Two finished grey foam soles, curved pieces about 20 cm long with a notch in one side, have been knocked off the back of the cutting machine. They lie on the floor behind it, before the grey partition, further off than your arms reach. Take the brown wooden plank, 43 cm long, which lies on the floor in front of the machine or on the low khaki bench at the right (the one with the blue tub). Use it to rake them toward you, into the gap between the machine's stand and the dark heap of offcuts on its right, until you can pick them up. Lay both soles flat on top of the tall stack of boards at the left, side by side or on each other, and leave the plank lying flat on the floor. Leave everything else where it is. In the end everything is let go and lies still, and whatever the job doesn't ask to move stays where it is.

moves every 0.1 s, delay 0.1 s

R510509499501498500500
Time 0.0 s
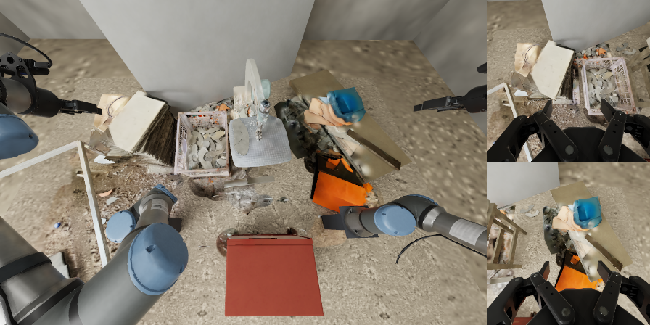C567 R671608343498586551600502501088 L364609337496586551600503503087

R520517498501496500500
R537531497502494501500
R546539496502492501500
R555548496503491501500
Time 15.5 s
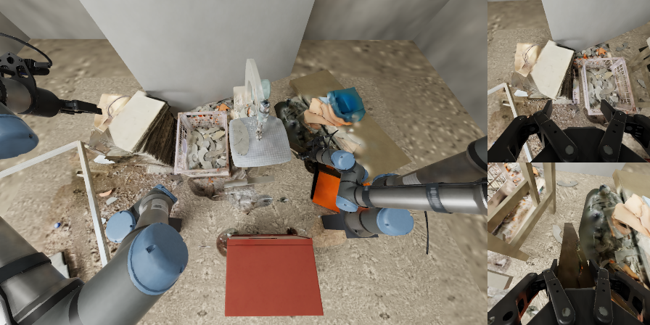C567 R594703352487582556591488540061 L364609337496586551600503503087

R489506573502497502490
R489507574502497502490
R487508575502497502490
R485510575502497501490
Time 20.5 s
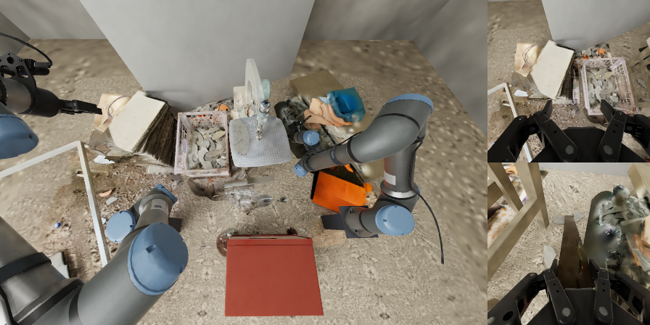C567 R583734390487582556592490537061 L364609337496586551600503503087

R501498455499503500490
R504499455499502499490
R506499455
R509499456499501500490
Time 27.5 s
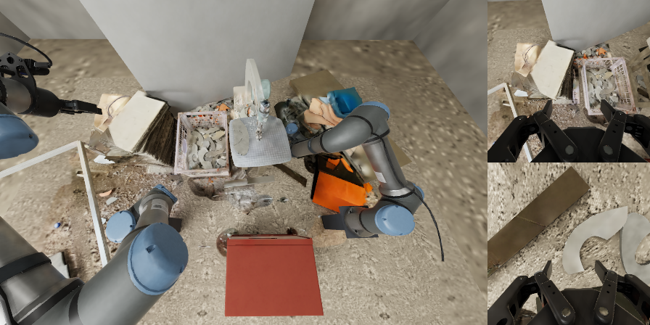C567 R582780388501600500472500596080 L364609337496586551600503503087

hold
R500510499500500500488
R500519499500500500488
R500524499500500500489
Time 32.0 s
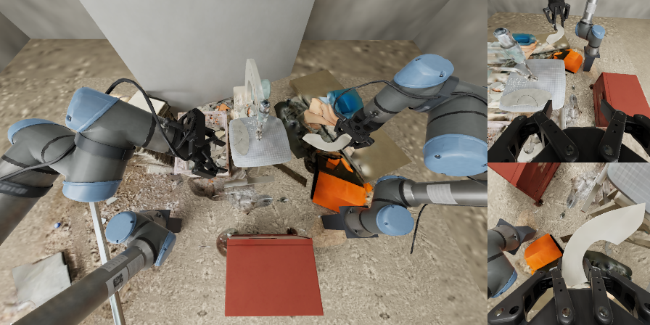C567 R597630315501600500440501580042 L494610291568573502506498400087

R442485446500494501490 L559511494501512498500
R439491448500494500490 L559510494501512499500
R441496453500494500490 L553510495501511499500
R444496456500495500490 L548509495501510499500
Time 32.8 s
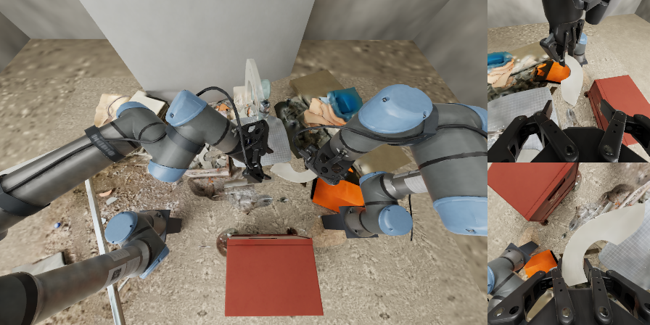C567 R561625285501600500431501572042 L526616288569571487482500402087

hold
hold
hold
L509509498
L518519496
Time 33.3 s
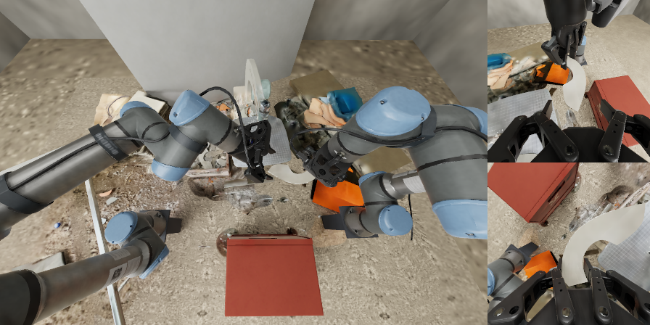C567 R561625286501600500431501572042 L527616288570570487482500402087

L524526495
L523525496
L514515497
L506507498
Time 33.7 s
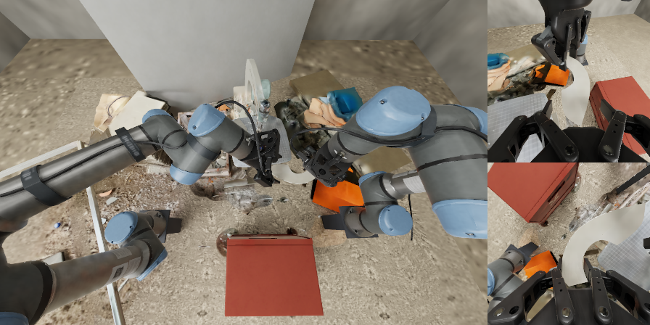C567 R561625286501600500431501572042 L535625286570570487482500402087

hold
hold
L500501499500500501460
L500501499500500501460
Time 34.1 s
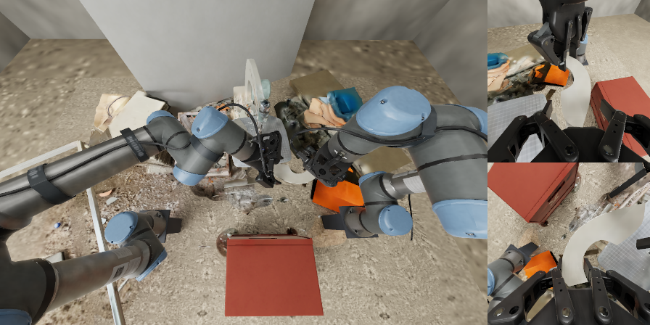C567 R561625286501600500431501572042 L535625286570571487482500402086

L500500499500500500460
L500500500500500500460
L500500500500500500460
L500500499500500500460
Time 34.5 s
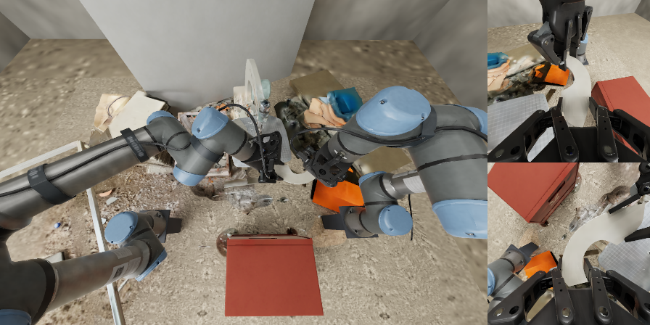C567 R561625285501600499431501572042 L535625286570571487482500402050

L500500499500500500460
L500500499500500500460
hold
hold
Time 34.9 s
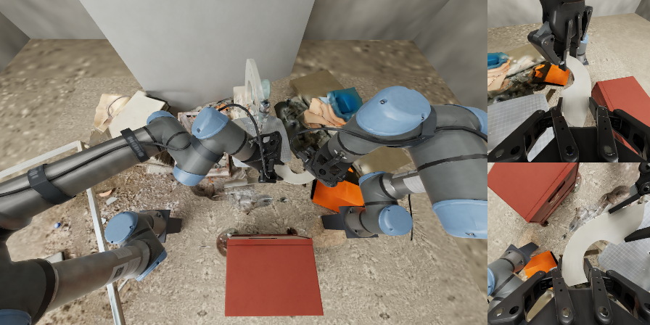C567 R561625286501600500431501572042 L535625286570571488482500402050

R500499500501499500528
R500499500501499500528
R500498500500499500528
R500498499499500500522
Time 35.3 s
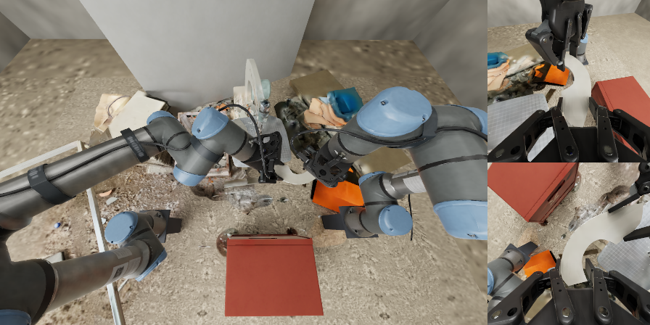C567 R561625286501600500430500572060 L535625286569571487482500402050

R505489500500500500510 L488497500500499500490
R511482500 L477496500500497500490
R522472505 L456493501500494500490
R530469508499499501500 L444492501500492500490
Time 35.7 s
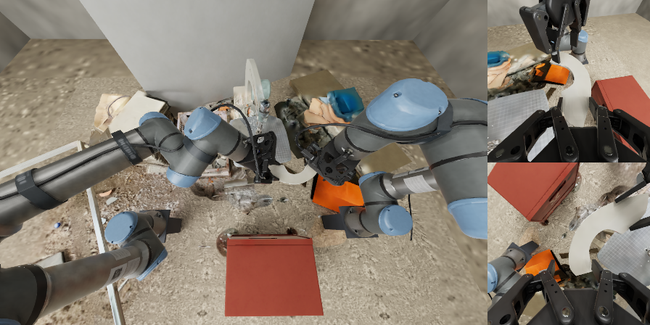C567 R565619286501600500430500572070 L528624285570571489486500401050

R541482523498499502500 L431489502500491500490
R546499534497498502500 L428489501500491500490
R550514544497498502500 L425490502500490500490
R549516545497497502500 L425491502501490500490
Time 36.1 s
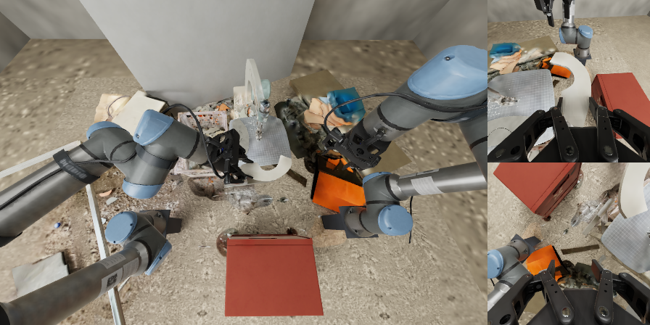C567 R581616297498600497429501570070 L501620286570571498497499400050

R547519546497497502500 L425494507501489500490
R545520547497497502500 L426496511500489500490
R539526549497497503500 L427501517500489500490
R534530551497497503500 L428504521500489499490
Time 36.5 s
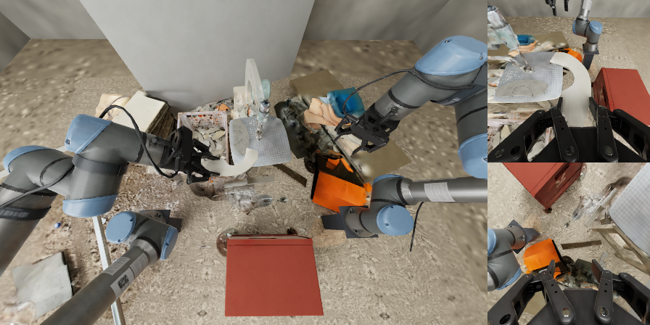C567 R598624315495600493427501568070 L474618290570571508511499401050

R525537552497497502500 L430509527501489500490
R519540552497498502500 L431511531501489500490
R509545551497498502500 L435515536501489500490
R504547550497497502500 L437518539500489500490
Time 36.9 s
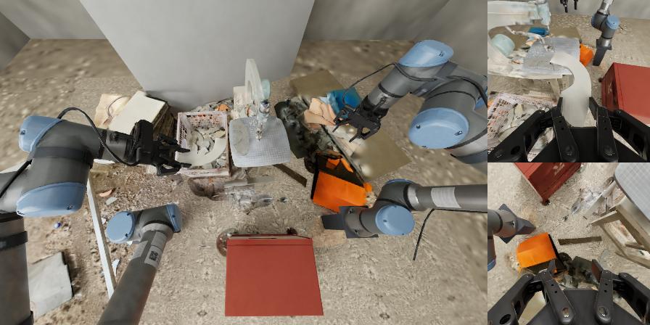C567 R606638334492599490425501566070 L448623301568571518525500403050

R498549549497497502500 L440521542500489500490
R496550549497497502500 L440524543500489500490
R495550548496498502500 L442525544500489500490
R495550548497498502500 L442525544500489500490
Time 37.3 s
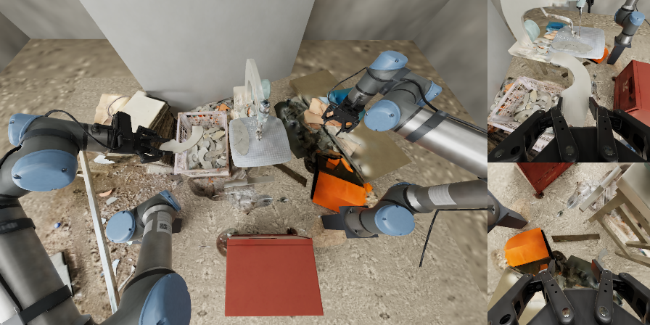C567 R605656352490598486422501563070 L427631317565571528539501408050

R495549548497498502500 L442525544499490500490
R494549548497497502500 L441525544500489500490
R493550548497497502500 L441525544500489500490
R492551547497498503500 L441524544500489500490
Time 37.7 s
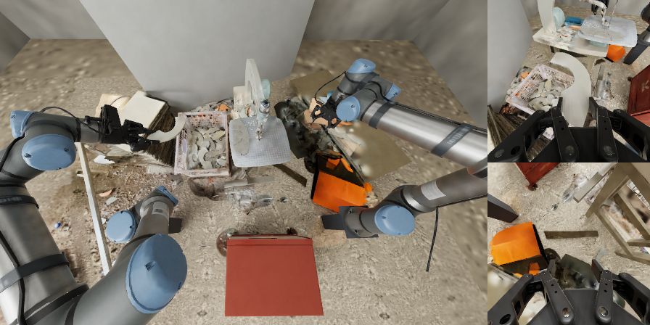C567 R603675370488597481421501561070 L406640333560571536551501414050

R491552546498498502500 L441524544499490499490
R491553545498498502500 L442524544500489499490
R490554543498498501500 L442525544500489500490
R489555541497498502500 L442524544500489500490
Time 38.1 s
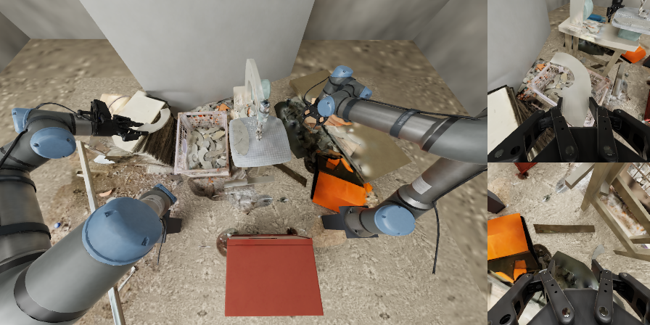C567 R601694387485597479419501559070 L384648350555571544562500422050

R487556540498498502500 L441525544499489500490
R486557539498498502500 L441524543500489500490
R485557537 L441524543500489500490
R485558536498499501500 L441524543500489500490
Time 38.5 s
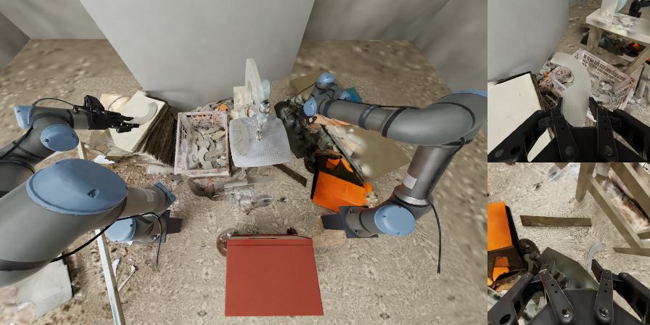C567 R596715402484596476418500557070 L363657366549571551572500431050

R484558535498499501500 L441524544500489500490
R483559534 L441525544500489500490
R482559533498498501500 L441525544500489500490
R483560533 L441525543500489500490
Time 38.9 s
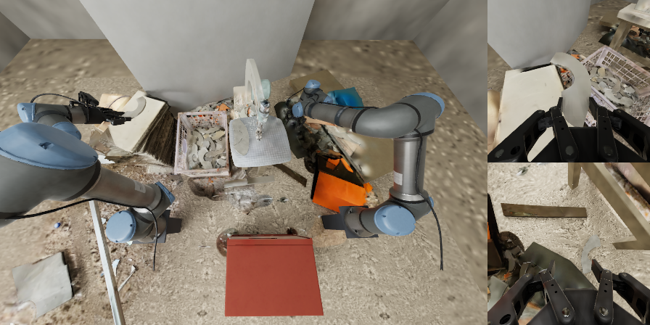C567 R590736415483595474417501556070 L342666383541571558581500442050

R483560533498498501500 L441525543500490500490
R483560532 L441526542500490500490
R483560526498499501500 L447538538500492500490
R484560520 L454548532500494500490
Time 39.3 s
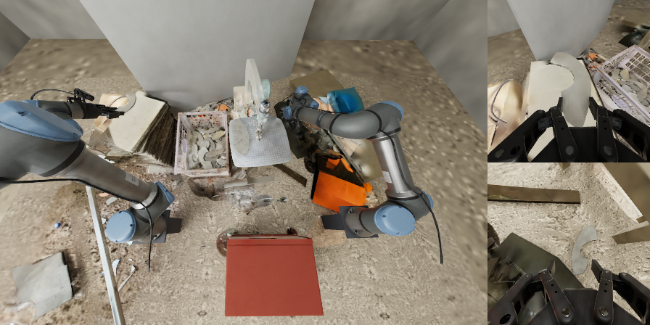C567 R584757427482594472416500555070 L321676399533571563588501453050

R487555506 L467554523499497499490
R489550495 L477551516
R491539489 L489542507
R493532489 L495533502
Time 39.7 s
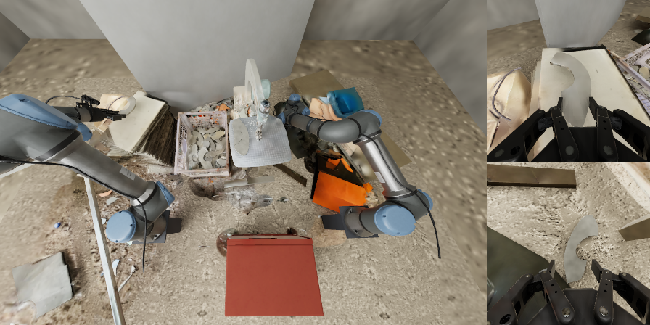C567 R580776428482594472416500555070 L312694406532571563589499455050

R496517493 L498517499
R498508496 L499508499
R499502498 L499502499
R499502498 L499502499
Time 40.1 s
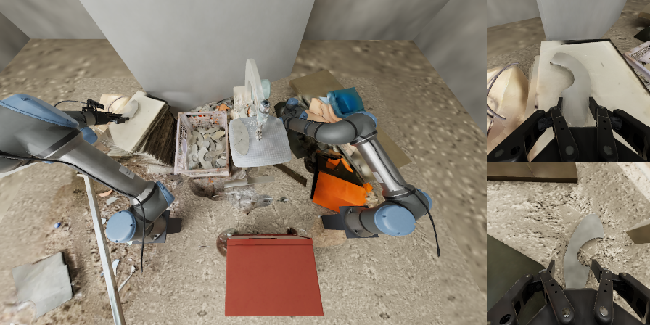C567 R579780427482594472416500555070 L312698406532571563589499455050

R499502499 L499502499
R499502499
hold
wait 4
R498508496500501500486 L500500500500500500524
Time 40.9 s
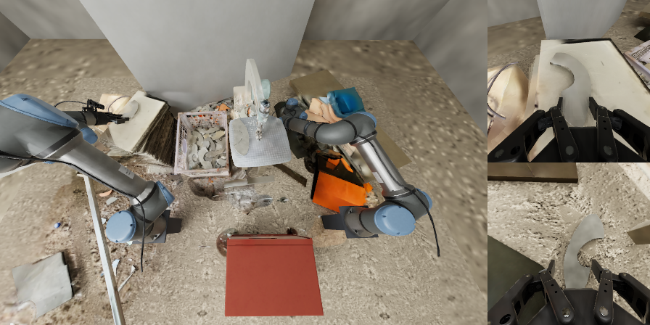C567 R579780426482594471416501555070 L311699406532571563589499455050

R497516493500502500486 L500499500500500500524
R496522491500503500486 L499499500500500500524
R496522491500503500500 L499498499500500500518
R497514494 L500489495500500500505
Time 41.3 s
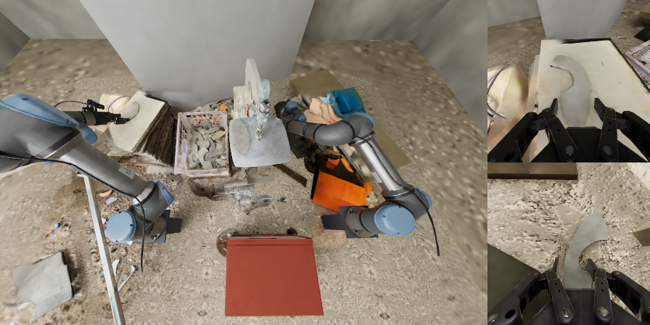C567 R577786424481594472418500557056 L311699406532571563589499455074

R499506497 L500480491
L503464484
L506455480
L511445476
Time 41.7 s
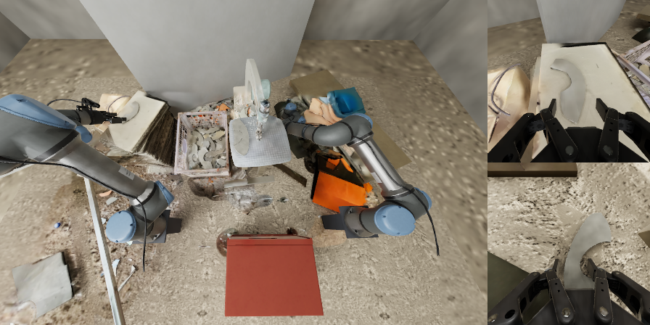C567 R577788423481594472418501558056 L312688400532571563589499455074

L514443475
L515444476
L515449479
L512461484
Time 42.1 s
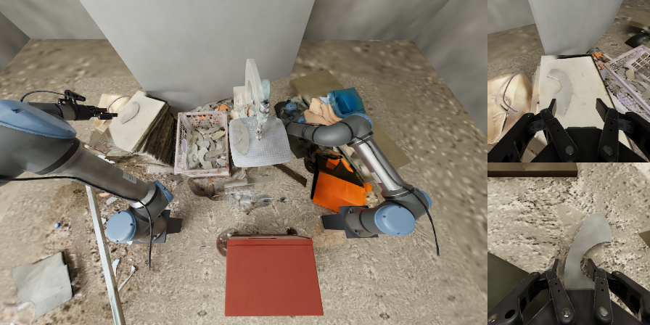C567 R577788423481594472418501558056 L317669392532571563589499455074

L509470488
L504484494
L502492497
L500498500
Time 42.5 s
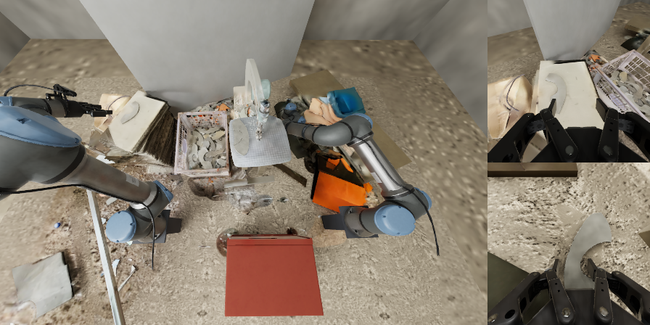C567 R577788423481594472418501558056 L319662389532571563589499455074

hold
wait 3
R500500500500500500460
R500499500500500500460
R500499500500500500460
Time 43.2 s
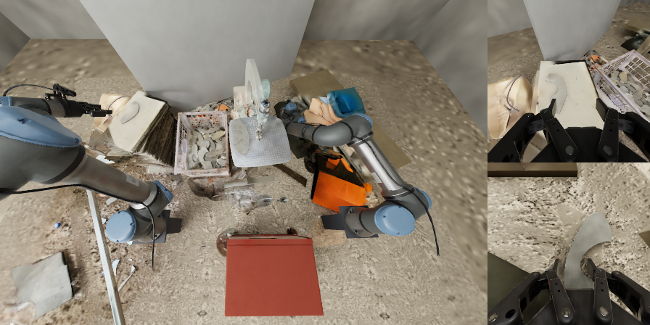C567 R577788423481594472418501558033 L319661389532571563589499455074

R500499500500500500461
R500499501500500500473
R500499501500500500474
R500499500500500500474
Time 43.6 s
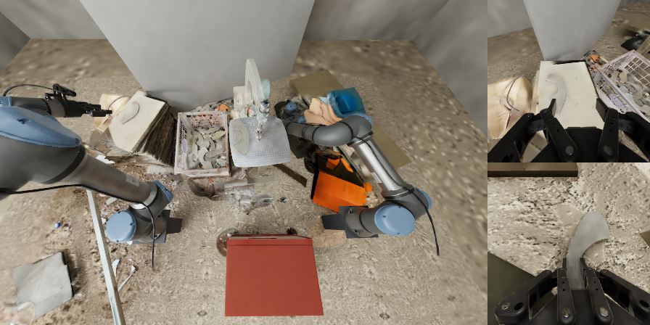C567 R577788423481594472418501558027 L319661389532571563589499455074

hold
hold
hold
hold
R505487501 L511496494501503501511
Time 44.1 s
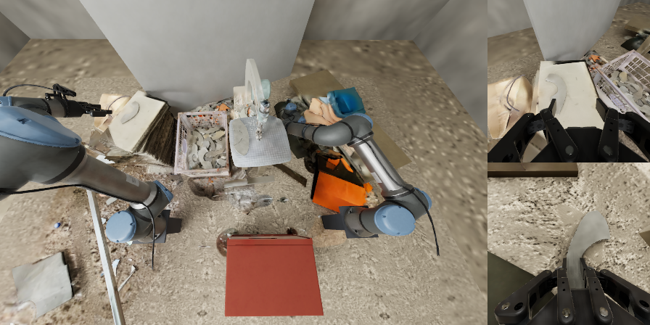C567 R577788423481594472418501558027 L319661389532571563589499455074

R510475501 L521492487501505501511
R519454498 L539486476500510500510
R523443496 L548482470499513499500
R525431486500503500490 L557478465500515500500
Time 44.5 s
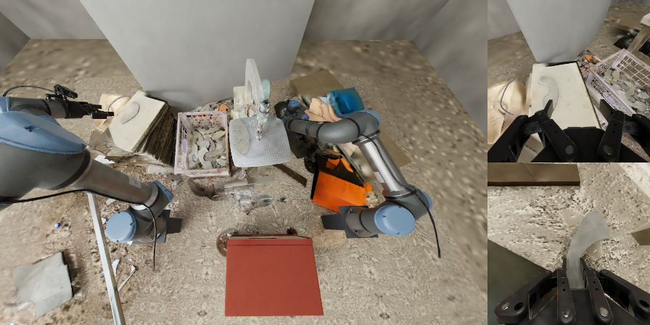C567 R583774422481594472418501558027 L331656381539571559584499445085

R522429479500505500490 L559478463500515500500
R520427471500507501490 L561478462500516500500
R519427471500506501490 L561478462500516500500
R519428469500506500490 L561478462500516501500
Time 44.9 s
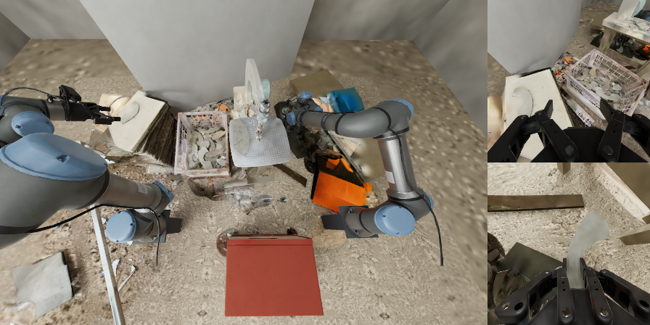C567 R590747413478594473423500563027 L353648367550571550571500430085

R519428469500506500490 L561478462500516500500
R519428467500507500490 L560478462500517500500
R519428466500507500490 L560479462500516500500
R517430464500507500490 L560478462500516501500
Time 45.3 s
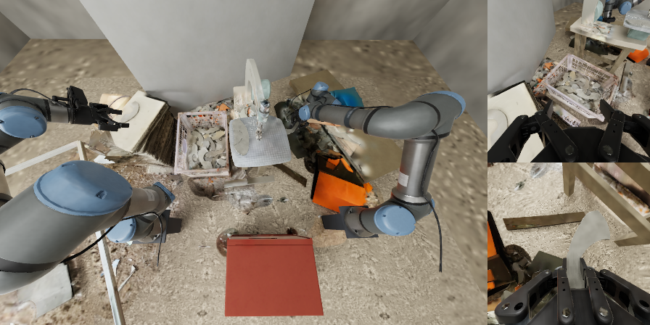C567 R597720401476594476428500570027 L375639353559570539555500417085

R515431461500507500490 L560478462500516500500
R513433458500507500490 L560477462500516500500
R512434455500507500490 L559477462500516500500
R510437452500507500490 L560478462500516501500
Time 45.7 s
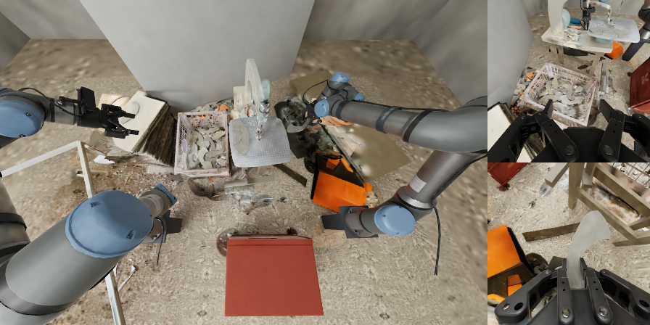C567 R602695386474594478435500576026 L397631338566571526537500407085

R509438449500507500490 L559478462500516500500
R506440446499507500490 L560478462500516500500
R505441444499507500490 L559477462500516500500
R504443443500508500490 L559478461500517501500
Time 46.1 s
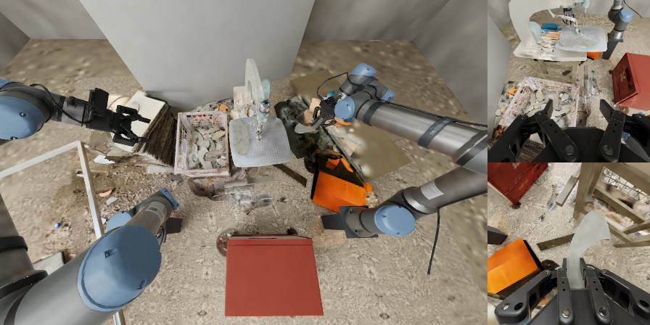C567 R605672367472594480442500581026 L419622324570570512517500402085

R504445442500508500490 L559478461500516500500
R503445441500507500490 L559478462500516500500
R503445441500507500490 L560478463500516500500
R499446440500507500490 L562480465500517500500
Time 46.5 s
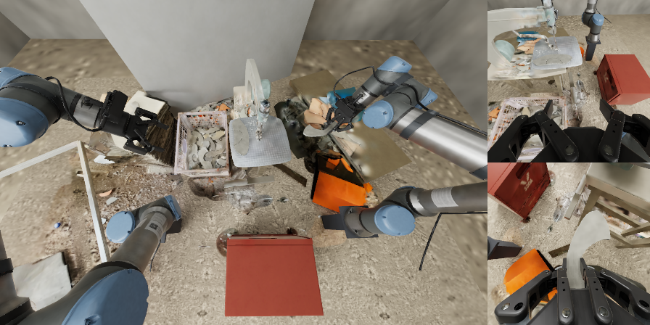C567 R606651345471594483450500587026 L441614309571571498496500400085

R495449440500508500490 L564483467500517500500
R483454438499508500490 L567488472500516500500
R474459438500509500490 L568491475500516500500
R460469439499509500490 L570496480499516500500
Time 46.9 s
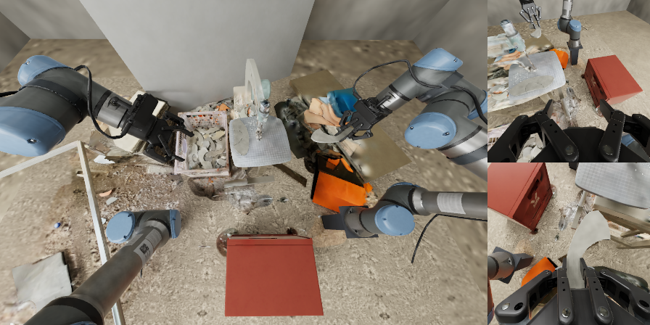C567 R600633323469594486460500592026 L466609298569571483476501403085

R453476442500508500490 L571499483499517500500
R443486447500508500490 L573505489499516500500
R438491450500508500490 L573509492500516500500
R434496452500508499490 L573512496500515500500
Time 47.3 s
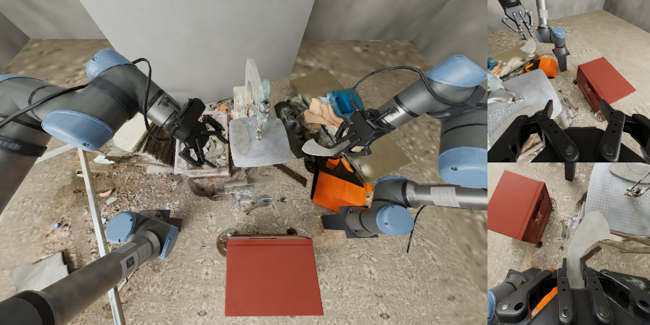C567 R581625303467594490470499595027 L492609293564571469456500410085

R434496453500507499490 L573513497500515500500
R437496456500507500490 L569514499500514500500
R441497458499507500490 L566514499500514500500
R454498468500505500490 L552511499500511500500
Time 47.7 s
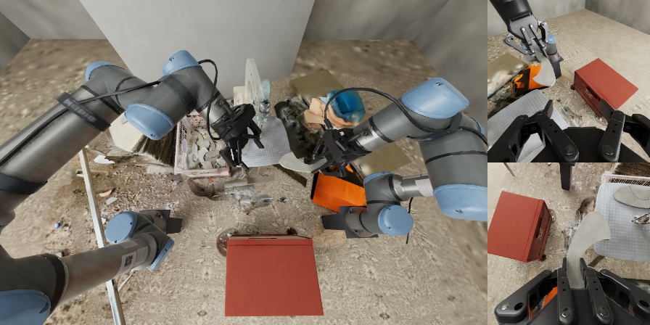C567 R557624286467594493479500598027 L518614292557571458440500420085

R465498476500503500490 L540509499500509501500
R483499489 L519505500500504501500
R493500495 L508504500
hold
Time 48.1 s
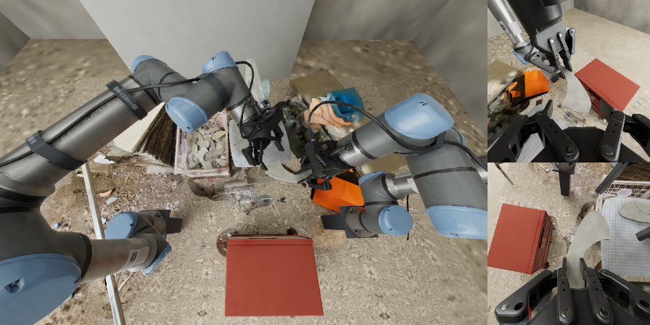C567 R548623281466594494482500598027 L528616291553571453434500425085

hold
hold
L504506496
L508511491500498501500
L513517486499497502500
